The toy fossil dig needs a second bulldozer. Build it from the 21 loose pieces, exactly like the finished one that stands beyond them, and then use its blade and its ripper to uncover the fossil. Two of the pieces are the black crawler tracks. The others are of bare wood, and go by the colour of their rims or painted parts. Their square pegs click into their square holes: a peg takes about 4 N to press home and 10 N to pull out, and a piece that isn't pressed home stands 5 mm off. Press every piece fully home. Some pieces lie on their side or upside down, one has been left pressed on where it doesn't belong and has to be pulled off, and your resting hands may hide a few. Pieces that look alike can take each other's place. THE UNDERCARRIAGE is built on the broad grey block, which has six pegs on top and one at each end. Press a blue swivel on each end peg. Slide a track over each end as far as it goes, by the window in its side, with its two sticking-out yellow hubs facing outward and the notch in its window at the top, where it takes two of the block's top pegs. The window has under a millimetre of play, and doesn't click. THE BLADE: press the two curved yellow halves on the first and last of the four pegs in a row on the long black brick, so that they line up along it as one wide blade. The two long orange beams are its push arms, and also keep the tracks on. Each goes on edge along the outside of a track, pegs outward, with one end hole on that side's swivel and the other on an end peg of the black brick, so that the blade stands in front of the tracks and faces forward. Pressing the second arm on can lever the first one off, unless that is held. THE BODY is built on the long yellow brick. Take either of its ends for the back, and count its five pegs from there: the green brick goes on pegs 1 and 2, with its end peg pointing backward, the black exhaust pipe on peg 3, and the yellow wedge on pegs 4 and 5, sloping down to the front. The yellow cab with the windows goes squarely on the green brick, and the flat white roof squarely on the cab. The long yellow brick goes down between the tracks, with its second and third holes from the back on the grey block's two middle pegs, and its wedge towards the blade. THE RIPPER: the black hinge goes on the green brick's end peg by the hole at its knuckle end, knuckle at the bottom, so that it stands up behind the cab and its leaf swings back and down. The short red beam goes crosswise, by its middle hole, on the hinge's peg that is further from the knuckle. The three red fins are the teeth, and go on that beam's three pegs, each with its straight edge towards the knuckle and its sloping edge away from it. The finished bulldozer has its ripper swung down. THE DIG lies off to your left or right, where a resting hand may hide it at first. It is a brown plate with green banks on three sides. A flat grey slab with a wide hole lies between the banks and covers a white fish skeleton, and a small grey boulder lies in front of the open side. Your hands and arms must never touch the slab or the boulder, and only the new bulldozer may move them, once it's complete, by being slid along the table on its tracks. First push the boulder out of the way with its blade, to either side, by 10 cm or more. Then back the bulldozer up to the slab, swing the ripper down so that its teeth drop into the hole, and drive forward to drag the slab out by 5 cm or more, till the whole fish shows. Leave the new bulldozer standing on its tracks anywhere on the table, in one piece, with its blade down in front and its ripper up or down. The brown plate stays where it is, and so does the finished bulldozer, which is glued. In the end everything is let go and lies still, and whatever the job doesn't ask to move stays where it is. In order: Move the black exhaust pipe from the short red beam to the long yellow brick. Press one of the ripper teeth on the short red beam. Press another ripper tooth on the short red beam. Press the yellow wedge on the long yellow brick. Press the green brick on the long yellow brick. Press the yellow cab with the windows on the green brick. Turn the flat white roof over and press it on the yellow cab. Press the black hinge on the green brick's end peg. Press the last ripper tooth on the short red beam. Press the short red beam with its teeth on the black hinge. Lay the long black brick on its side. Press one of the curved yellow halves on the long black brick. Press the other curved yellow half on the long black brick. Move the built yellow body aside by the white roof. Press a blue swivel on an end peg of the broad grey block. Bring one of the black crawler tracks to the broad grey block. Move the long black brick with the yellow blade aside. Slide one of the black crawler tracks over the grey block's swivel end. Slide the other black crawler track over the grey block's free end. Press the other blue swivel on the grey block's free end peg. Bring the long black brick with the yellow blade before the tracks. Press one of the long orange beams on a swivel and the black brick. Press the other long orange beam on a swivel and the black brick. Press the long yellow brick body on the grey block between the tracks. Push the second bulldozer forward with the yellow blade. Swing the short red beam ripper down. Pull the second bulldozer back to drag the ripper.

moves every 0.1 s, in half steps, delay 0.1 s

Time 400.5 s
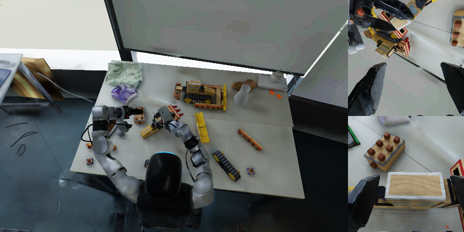C560 R480749398452552570582499557074e531730332 L456726389561566543422557525064e430696331

R501498502500500500460
R503498501500502500460
R503498503502502499460
R503496501502500499460
hold
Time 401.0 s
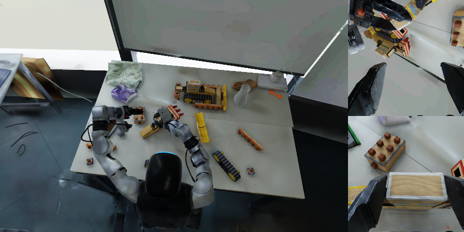C560 R480749398452552570582500557063e531730332 L456726389561566543422557525064e430696331

R503498501
R503498503
R503498503
R503498503
R503498503
R503498501
R503498503
R503498501
hold
R503498501
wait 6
R503482501
R501468502
R525456507496508506490
R543446509492512515490
R561444512489516518490
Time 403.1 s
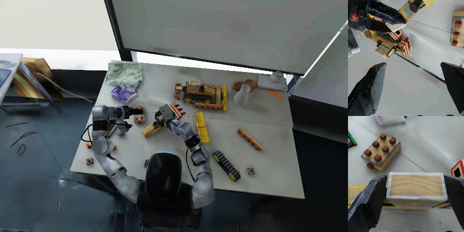C560 R484746399455554571584499554063e532729333 L456726389561566543422557525064e430696331

R564446511488516521490
R564450509490516520490
R565452506490516520490
R566456504491518518490
R569460499491518518490
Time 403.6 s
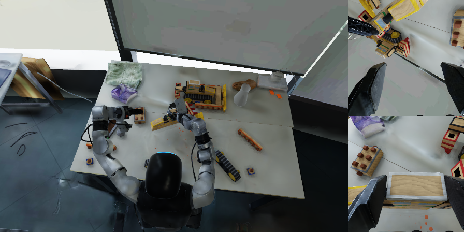C560 R501738402461555573591512539063e538725333 L456726389561566543422557525064e430696331

R571466498491518518490
R572470494492516515490
R573476491492516515490
R572478489492516515490
R574482487492516515490
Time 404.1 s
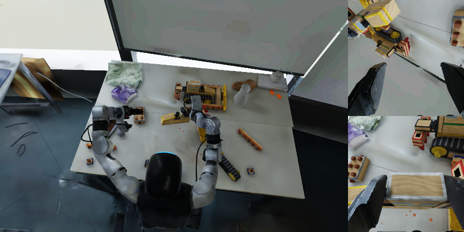C560 R519733402468557576595522523063e545723332 L456726389561566543422557525064e430696331

R572484483494516513490e548488480
R572486481494516513490e551488475
R569488478495516512490
R556490478496514514490
R565490475497514511490
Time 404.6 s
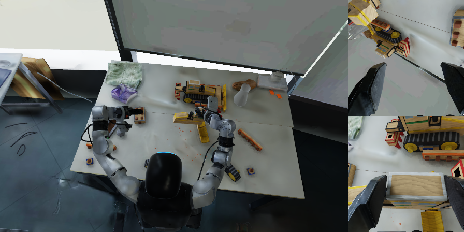C560 R538731398478560577596527507063e554721327 L456726389561566543422557525064e430696331

R569488474499514509490e544492467
R571490471499516509490e545490463
R568494470499516509490
R558494471499514511490
R565492468501514508490
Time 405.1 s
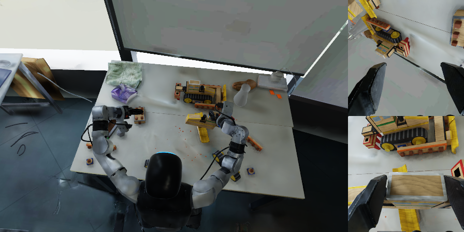C560 R555732392488562578595529492063e562721320 L456726389561566543422557525064e430696331

R567492466502514508490
R567496461502514506490
R565494460502514506490
R563490461503514503490
R562490459503514503490
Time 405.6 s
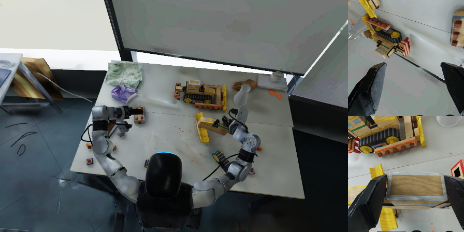C560 R572733383498563577593529478063e568720312 L456726389561566543422557525064e430696331

R564492456505512503490e525486448
R566492456504512501490e525484446
R568490457506514498490
R562490459506514500490
R567490455508516498490
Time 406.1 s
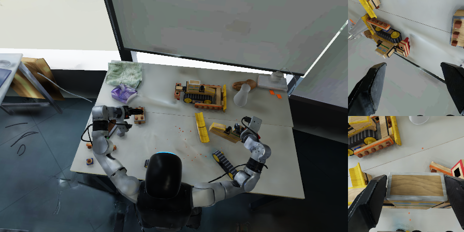C560 R587735373507565576591527468063e573719302 L456726389561566543422557525064e430696331

R569488453507516496490
R569486453508516493490
R569484453508516493490
R566484451508514491490e507482449
R568482449507514489490e505482450
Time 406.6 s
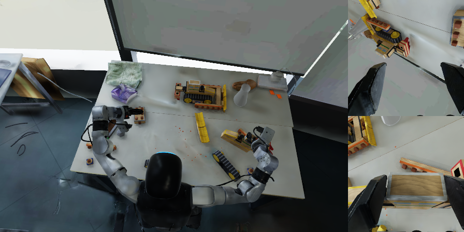C560 R601738361519565573587523457063e575718292 L456726389561566543422557525064e430696331

R568480451509514489490
R562482453511512488490
R565484448510514486490
R566488445508514485490
R562490444507512483490
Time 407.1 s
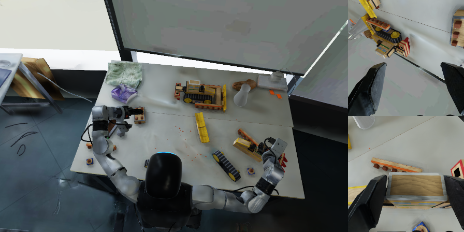C560 R613740349530564571584517449063e575717283 L456726389561566543422557525064e430696331

R564490444507510481490
R558494446507510481490
R543488465506508486490
R536490469506506486490
R531494471504504486490
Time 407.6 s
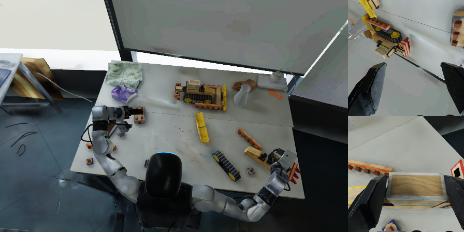C560 R625742337542558569582509443063e574719275 L456726389561566543422557525064e430696331

R531500467502506487490
R526494475502504487490
R521490481503502489490
R520490483503502489490
R518492484501502491490
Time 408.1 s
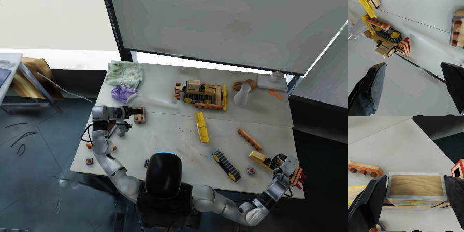C560 R629744332548555568580504441063e573721272 L456726389561566543422557525064e429696331

R517494482501504491490
R517494482502504493490
R517496482502504493490
R515488487502502493490
R511488490
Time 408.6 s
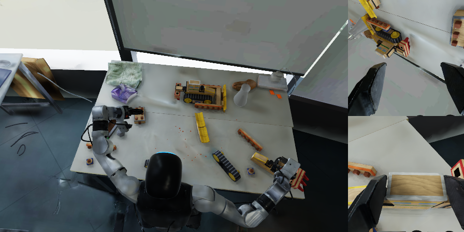C560 R631745329551553568580501440063e572722271 L456726389561566543422557525064e429696331

R508490491
R508490493
R508490493
R508488493
R508488493
R508490493
R508490493
R508490493
R508490493
R508490493
R507490496
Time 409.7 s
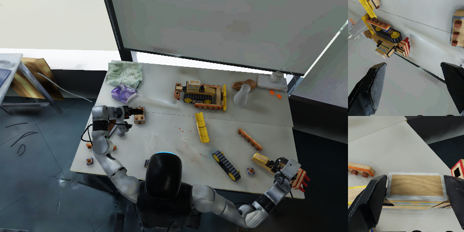C560 R632745329551552568580501439063e572722271 L456726389561566543422557525064e429696331

R505490496
R505490496
R505488496
R504490499
R504490499
R504490499
R504490499
R504490499
R504492499
R504494499
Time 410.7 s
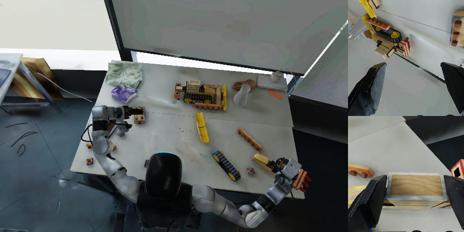C560 R632744328552552568579500439063e572722270 L456726389561566543422557525064e429696331

R502498499
hold
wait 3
R500508500497498505490
R503516501496496508490
R503520501494496508490
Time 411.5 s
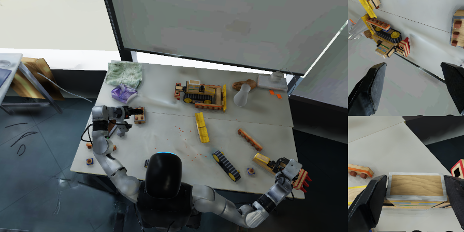C560 R633744328551552568580501440063e572721271 L456726389561566543422557525064e429696331

R500522500496498506490
R499520498
R499516498
R499518498
R499518498
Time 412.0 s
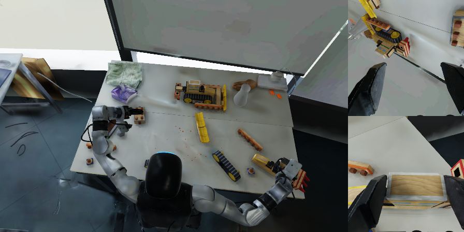C560 R633747329549555568580502441063e573721272 L456726389561566543422557525064e429696331

R499516498
R501512497
R501508497498500501519
R499506498498500501519
R499506498498500501516
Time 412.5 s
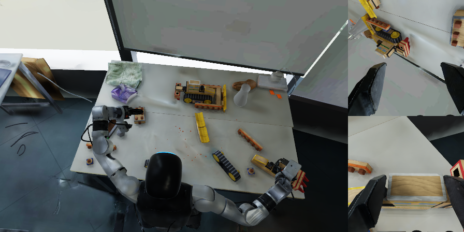C560 R633748329549554568581502441072e572722272 L456726389561566543422557525064e429696331

R496512495
R498512494
R496512495
R498512494
R498514494
R498514494
R498514492
R498514492495502504500
R498514492495502504500
R498514492
R496514493
R496514493
R496514493
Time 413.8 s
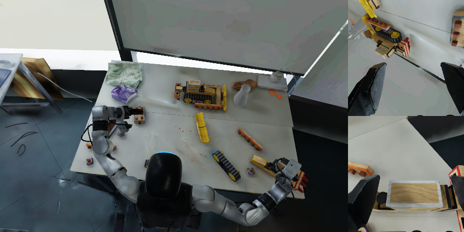C560 R633747329549553569581501441081e573722272 L456726389561566543422557525064e429696331

R496516493496500506500
R496516493496500506500
R498514494
R498512494
R498512494
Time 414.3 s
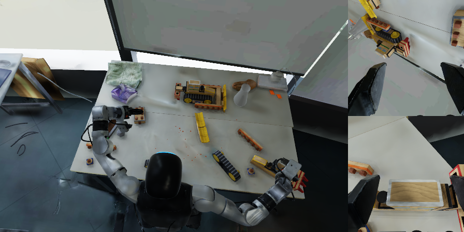C560 R633747329549554569581502441081e573722272 L456726389561566543422557525064e429696331

R498510494
R498510494
R498510494
R499510496
R499510496
R499510496
R499508496
R499508496
R499508496
R499508496
R499508496
R499508496
R499508496
R499508496
R499506496
R499506498
R499504498
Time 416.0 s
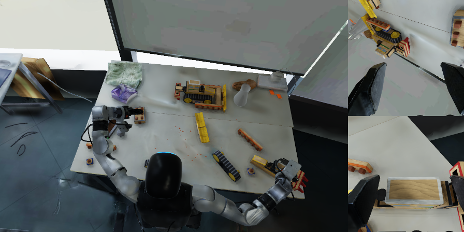C560 R633748329548555568581502441081e573722272 L456726389561566543422557525064e429696331

hold
hold
R500482500 L500502500494488489519
R500462500 L501502502489476480519
R500464500 L506494500488470470511
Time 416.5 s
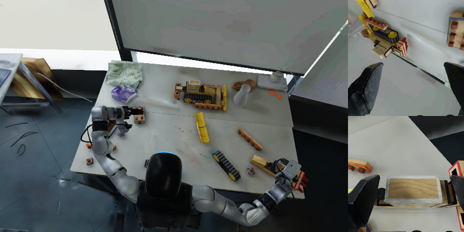C560 R633748328549556567580501441081e573721272 L455728389560567545421558520076e428697330

R498474507 L511486503491468467500
R497490505 L512482505493468466500
R497494505 L518478505493470465500
R497494505 L516480505493468465500
R499496504 L512488505491466465500
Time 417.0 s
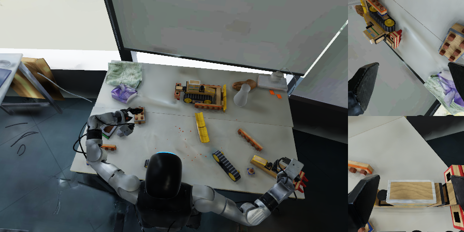C560 R633744328549556567580501441081e573719272 L454730389560560554432573494082e421705325

R499496504 L509494503491466467500
R499494504 L508496506490466468500
R499496503 L504498507490466470500
R499496503 L502500508490466470500
R499496503 L500504506490466470500
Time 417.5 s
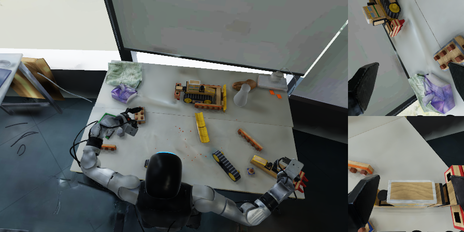C560 R633744328549556567581501441081e573719272 L455732389556553563453584472082e416707317

R499496504 L500506506490464468500
R499496503 L498508507488464470500
R499496503 L496510506488464470500
R499496503 L494512506488464470500
R499496504 L494514506489464472500
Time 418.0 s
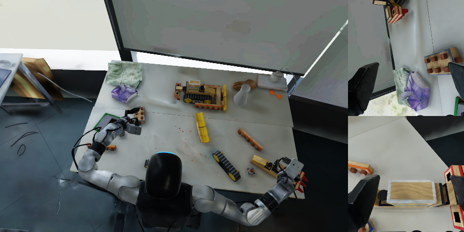C560 R633744328549556567580501441081e573719272 L455736390550548572481587454082e414707314

R499496503 L494514506489464472500
R499498503 L494516506489464472500
L494520506489464472500
L494520506489464472500
L494518506489464472500
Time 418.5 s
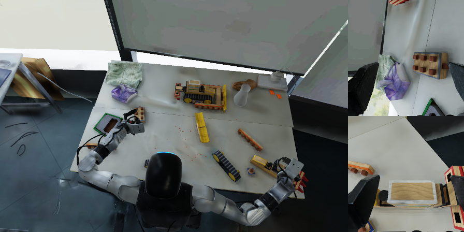C560 R633744328549556567581501441081e573719272 L454741391539547579512582445082e414709314

L494516508489464472500
L494518508487464473500
L492518507488464475500
L492518507490466474500
L492518507490466474500
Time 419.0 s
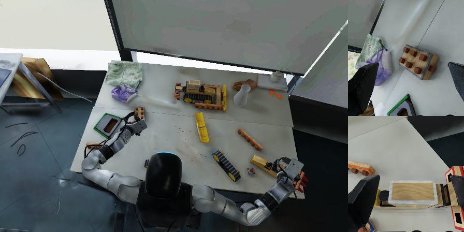C560 R633744328548556568581502441081e573719272 L453747392527549583543571444082e415713316

L492518509489464472500
L489518510489464472500
L487518511490464474500
L487516511490464474500
L489514512490462474500
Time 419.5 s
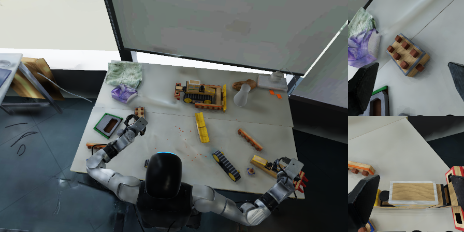C560 R633744328548555568581502441081e573719272 L453753393517554583569554451082e418719320

L489516512489462472500
L489516512487464473500
L487516513490464474500
L487516513490464474500
L490512514490464474500
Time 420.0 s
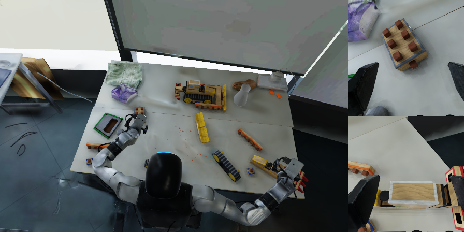C560 R633744328548555568581502441081e573719272 L452759395506560580588534467082e422724323

L489512512489464472500
L491510511489464472500
L493500511494476481500
L495500512494478483500
L496500514496476482500
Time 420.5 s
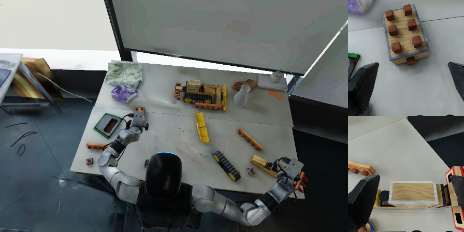C560 R633744328548555568581502441081e573719272 L451763396499567574598516487082e426728326

L498500513496478482500
L496498514496476480500
L496498514493472479500
L500498513494476481500
L497494509498486488500
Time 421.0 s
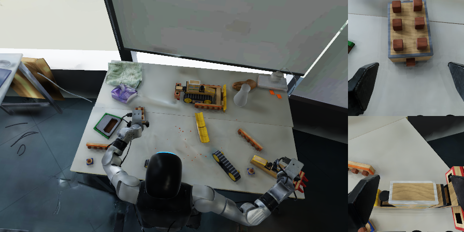C560 R633744328548555568581502441081e573719272 L450766398496572569600503504082e430730328

L496490508503496495500
L500488506
L500490506
L499488504
L497490505
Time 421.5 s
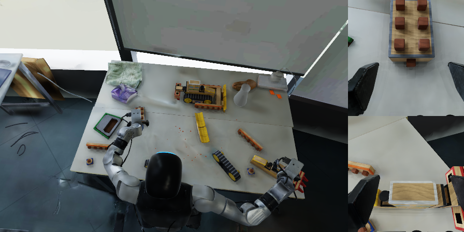C560 R633744328548555568581502441081e573719272 L450766398495573568600499507082e431730328

L499488504
L499488504
L499490504
L499490504
L499490504
L499490504
L499490504
L499490504
L499494503
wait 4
R491482497496486499472 L501492508
